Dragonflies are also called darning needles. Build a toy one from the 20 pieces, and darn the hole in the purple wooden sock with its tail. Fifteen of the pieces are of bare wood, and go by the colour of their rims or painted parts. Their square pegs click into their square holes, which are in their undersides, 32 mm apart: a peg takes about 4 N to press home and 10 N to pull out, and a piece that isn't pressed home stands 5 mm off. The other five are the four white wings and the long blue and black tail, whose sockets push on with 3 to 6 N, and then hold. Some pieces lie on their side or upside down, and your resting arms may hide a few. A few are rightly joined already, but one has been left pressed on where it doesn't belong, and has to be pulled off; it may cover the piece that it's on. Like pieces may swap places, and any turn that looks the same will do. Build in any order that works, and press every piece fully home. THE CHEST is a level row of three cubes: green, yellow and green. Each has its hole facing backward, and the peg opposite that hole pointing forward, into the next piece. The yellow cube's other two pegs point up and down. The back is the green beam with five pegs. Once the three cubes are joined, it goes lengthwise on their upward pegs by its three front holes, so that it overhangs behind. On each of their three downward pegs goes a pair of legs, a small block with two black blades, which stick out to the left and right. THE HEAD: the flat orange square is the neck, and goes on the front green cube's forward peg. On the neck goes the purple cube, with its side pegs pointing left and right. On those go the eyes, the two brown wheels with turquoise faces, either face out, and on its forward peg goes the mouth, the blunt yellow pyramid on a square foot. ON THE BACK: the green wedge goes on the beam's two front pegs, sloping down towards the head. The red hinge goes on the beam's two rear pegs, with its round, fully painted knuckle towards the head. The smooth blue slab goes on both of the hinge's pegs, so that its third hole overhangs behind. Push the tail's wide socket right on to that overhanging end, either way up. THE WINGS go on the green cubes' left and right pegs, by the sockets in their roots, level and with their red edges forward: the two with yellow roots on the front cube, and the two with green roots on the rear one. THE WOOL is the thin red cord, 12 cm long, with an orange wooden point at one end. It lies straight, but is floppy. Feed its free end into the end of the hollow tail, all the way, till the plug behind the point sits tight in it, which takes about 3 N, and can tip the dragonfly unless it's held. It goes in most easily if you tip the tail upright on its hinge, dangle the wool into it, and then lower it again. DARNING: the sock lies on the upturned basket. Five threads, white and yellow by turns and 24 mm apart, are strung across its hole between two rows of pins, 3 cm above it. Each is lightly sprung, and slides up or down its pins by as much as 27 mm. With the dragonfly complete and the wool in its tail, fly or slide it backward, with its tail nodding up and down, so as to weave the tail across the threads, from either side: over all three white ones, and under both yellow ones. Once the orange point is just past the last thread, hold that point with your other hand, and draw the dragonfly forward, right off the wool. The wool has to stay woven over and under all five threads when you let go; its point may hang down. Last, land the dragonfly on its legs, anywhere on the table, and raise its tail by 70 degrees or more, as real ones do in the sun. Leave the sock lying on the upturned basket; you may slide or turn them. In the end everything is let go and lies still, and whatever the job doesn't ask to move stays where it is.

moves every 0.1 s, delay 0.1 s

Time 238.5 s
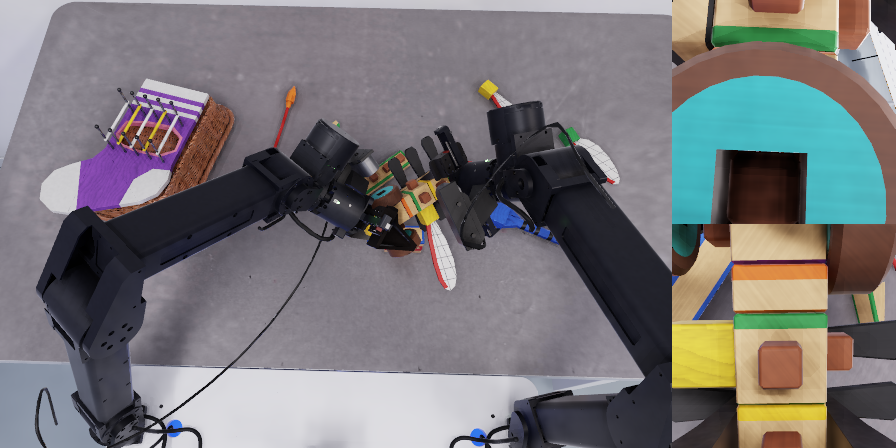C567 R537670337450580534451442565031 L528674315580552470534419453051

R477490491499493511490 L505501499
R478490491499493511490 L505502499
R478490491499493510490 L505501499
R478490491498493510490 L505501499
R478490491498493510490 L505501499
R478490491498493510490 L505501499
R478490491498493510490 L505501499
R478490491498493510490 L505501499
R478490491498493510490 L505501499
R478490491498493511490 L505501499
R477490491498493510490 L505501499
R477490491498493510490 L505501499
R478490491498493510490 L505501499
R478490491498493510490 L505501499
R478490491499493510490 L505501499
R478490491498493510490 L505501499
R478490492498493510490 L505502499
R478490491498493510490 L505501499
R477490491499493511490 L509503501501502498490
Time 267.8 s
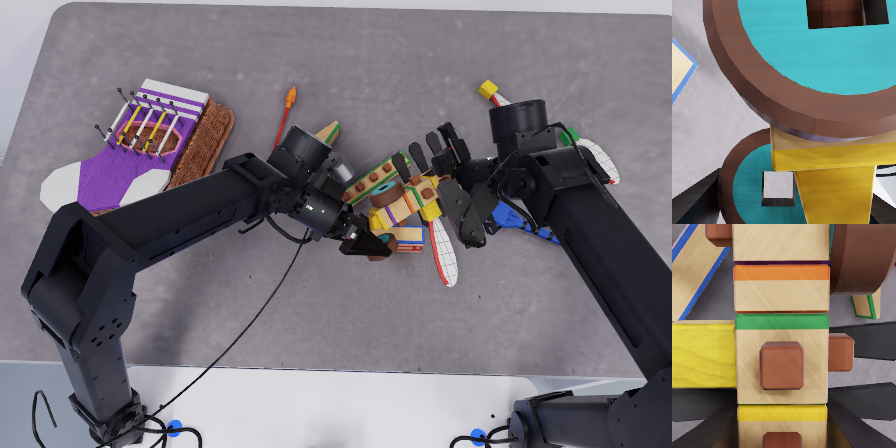C567 R538669338452580537452441565031 L518678313582546466522420445051

R514504506501505494490 L490498492
R514504506501505494490 L492498493
R514504506501505494490 L491498493
R514504506501505494490 L490499493
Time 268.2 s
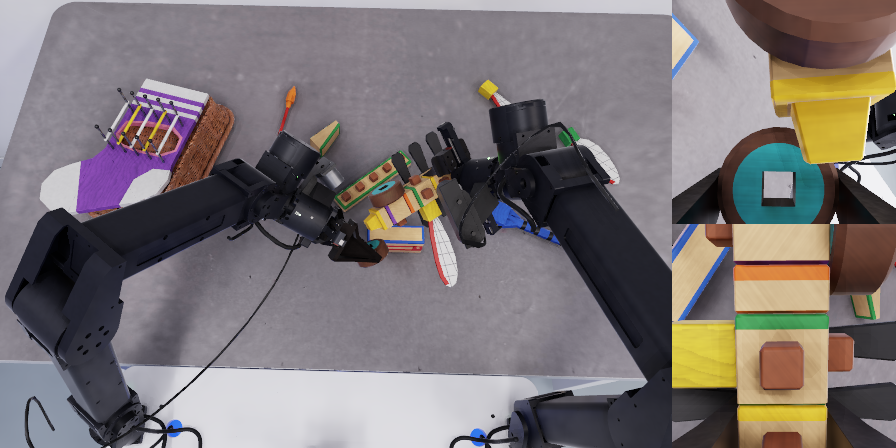C567 R538669338453580537452441565031 L515678312582546466522420444051

R514504506501505494490 L490498493
R512504505501504495490 L490499492
R508503504501503497490 L490498492
R504502502 L492498493497500500490
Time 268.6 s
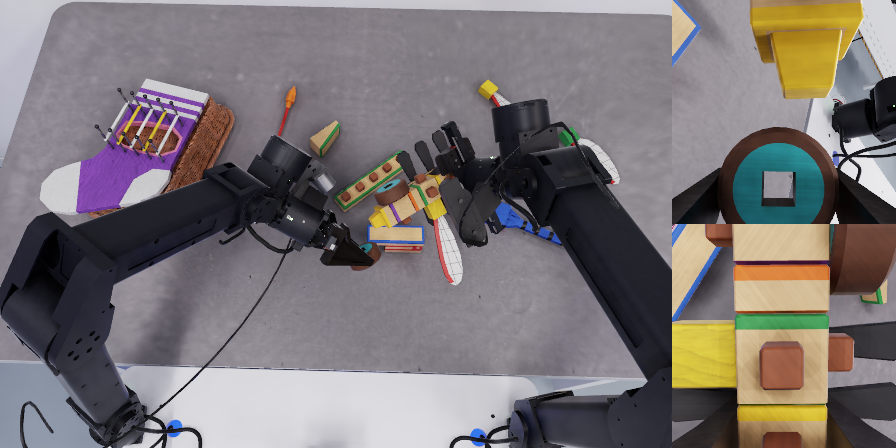C567 R540669339457581539452442566031 L512678310582546466522420444051

R503502502 L495498494497500500490
R503501502 L497498496497500500490
R503501502 L498498496
R503501502 L498498497
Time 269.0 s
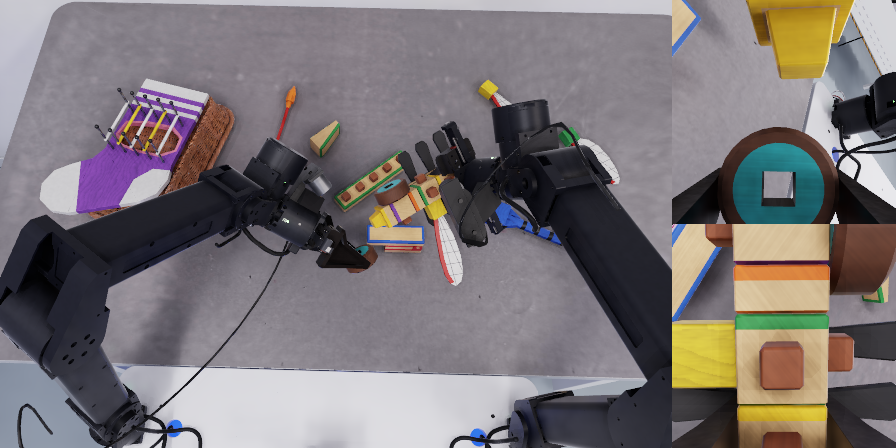C567 R540670339457581539452442566031 L512678310582546466522420444051

R503501502 L498498497497500500490
R503501502 L498498496497500500490
R503501502 L498498496497500500490
R503501502 L498498496497500500490
R503501502 L497498496497500500490
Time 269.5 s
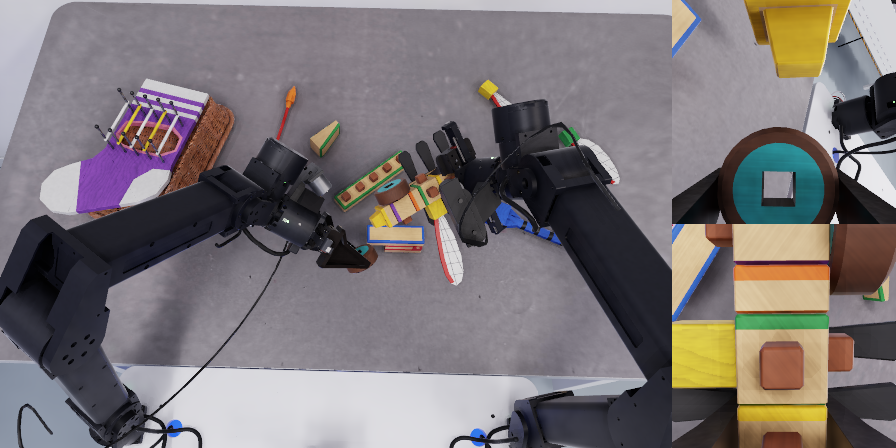C567 R541670339457581540452442566031 L512678310582546466522420444051

R502500501 L497497496497500500490
L498497496497500500490
L498498497497500500490
L498498497497500500490
L498498497497500500490
L498498497497500500490
L498498496497500500490
L498498497497500500490
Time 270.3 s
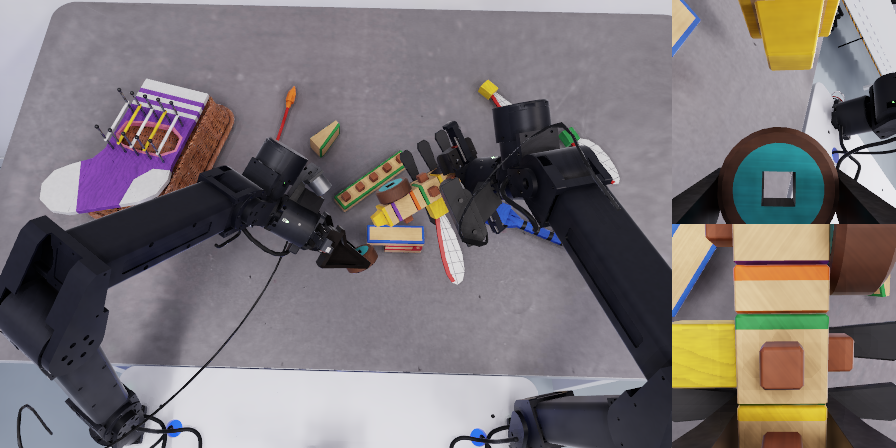C567 R541670339458581540452442566031 L512678310582546466522420444051

L498498497
L498498497
L498499497
L498499497
L498498497
L498498497
L498498497
L498498497
L489501494500501503490
L481505492504501505490
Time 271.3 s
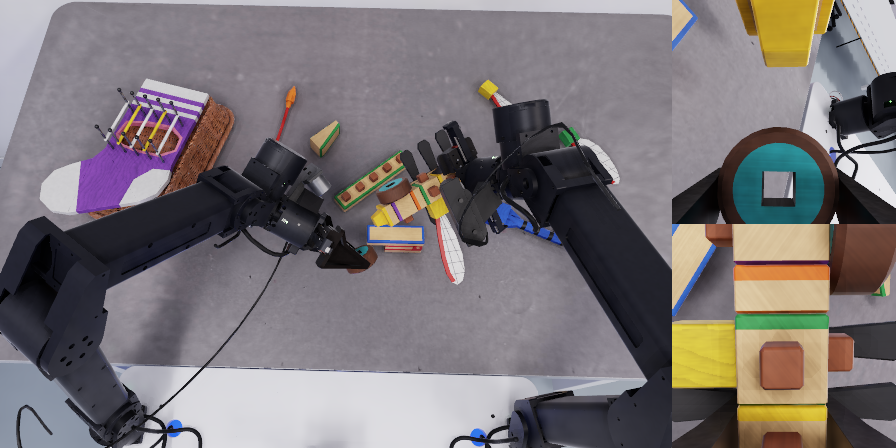C567 R541670339458581540452442566031 L511678309582546465522420445051

L467512487510502509490
L456517485515502512490
L445520481520503516490
L438522479522503518490
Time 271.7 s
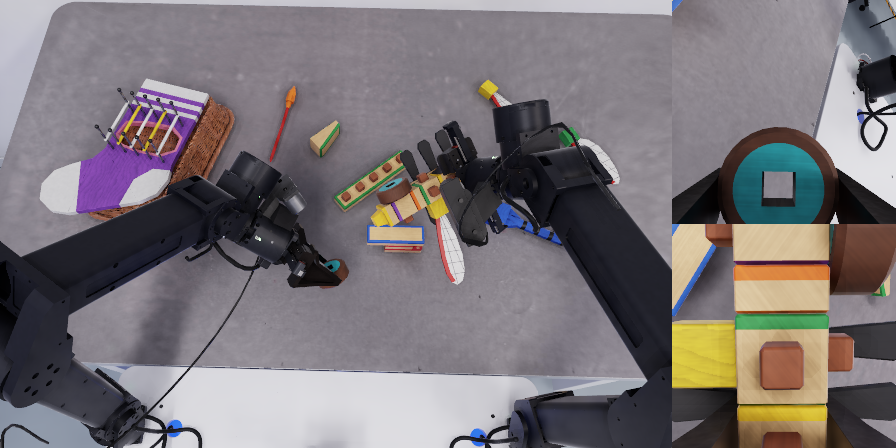C567 R541670339458581540452442566031 L496682303574561473530433432051

L434523477523504519490
L434524477523504519490
L434523478523504519490
L434522478523504519490
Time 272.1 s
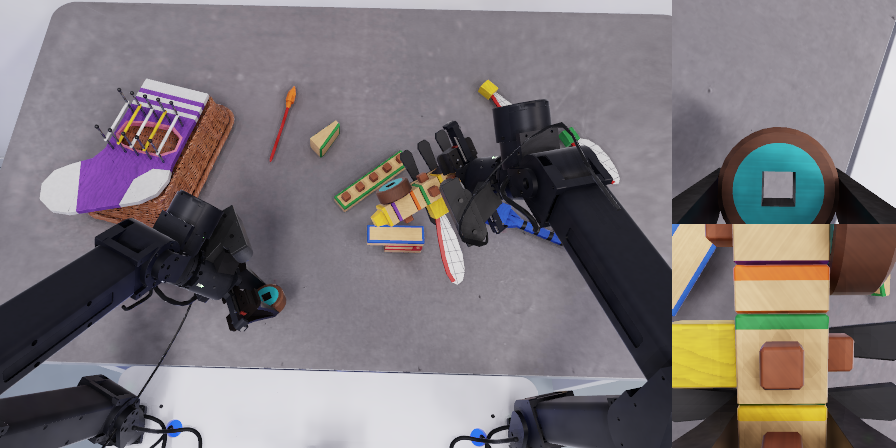C567 R541670339458581540452442566031 L468691293556583496539469413051

L442521480520504517490
L450520483517504515490
L465521488511503511490
L477522491507503508490
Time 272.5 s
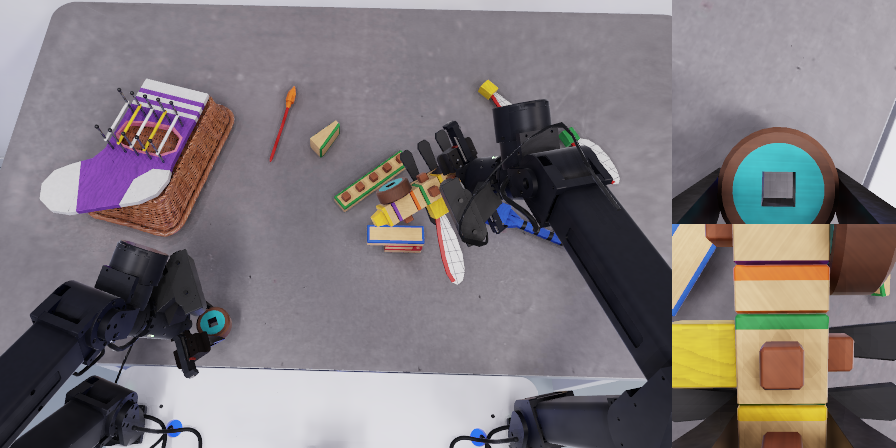C567 R541670339458581540452442566031 L451699287542590511540493409051

L489518496503502504490
L496513500
L499506502
L499502501
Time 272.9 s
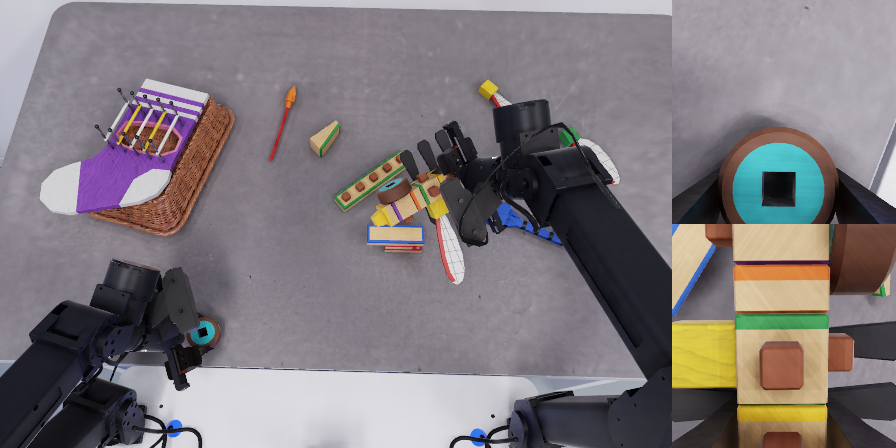C567 R541670339458581540452442566031 L450704287541591512538495408051

hold
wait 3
L499502500
L499502500
hold
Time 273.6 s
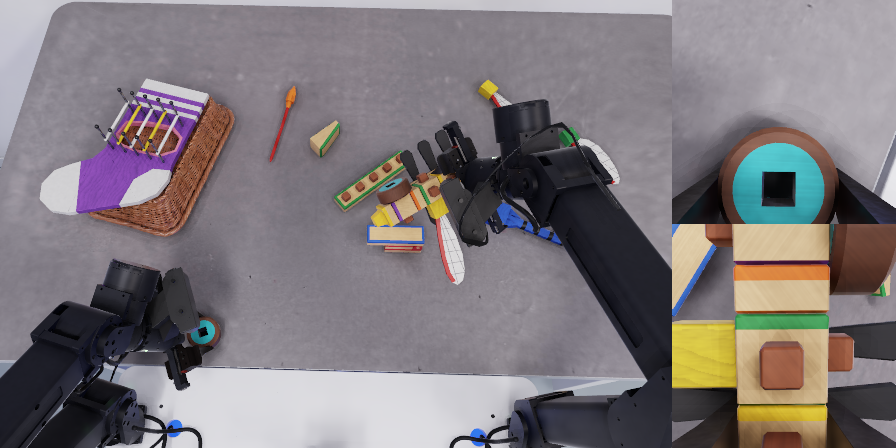C567 R541670339458581540452443566031 L450704287540591513538496408051

hold
L500507500
L500508500
L500506500
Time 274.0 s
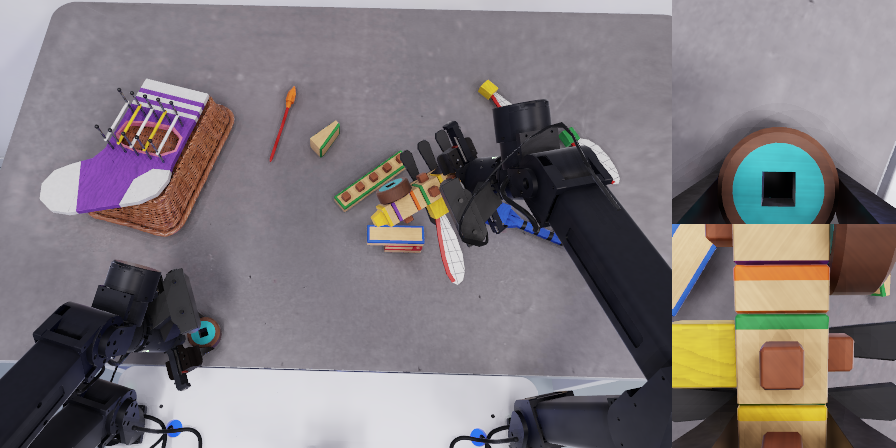C567 R541670339458581540452443566031 L450705287541590513538496408051

L500504500
L499504499
L498502498
L498502498
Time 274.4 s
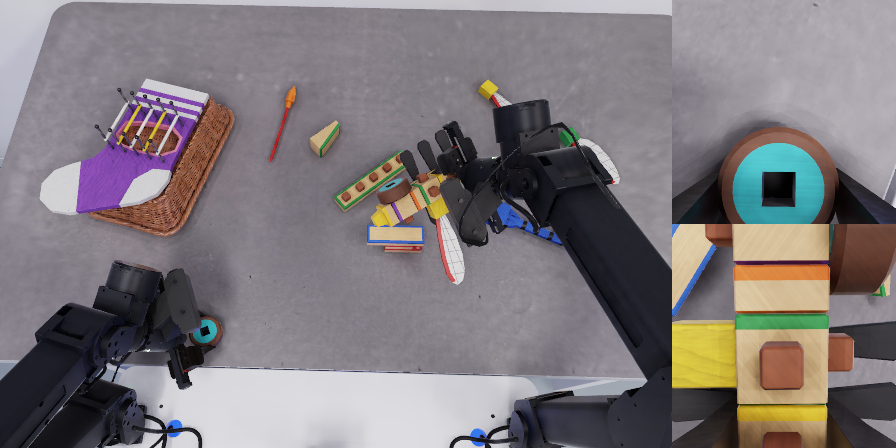C567 R541670339458581540452443566031 L450706287541590514538497408051

L498502498
L500500500500500500490
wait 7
R499500498497501501490 L500500500500500500515
R498500496494503503490 L500500500500500500515
R496499493489507506490 L498495499500500500511
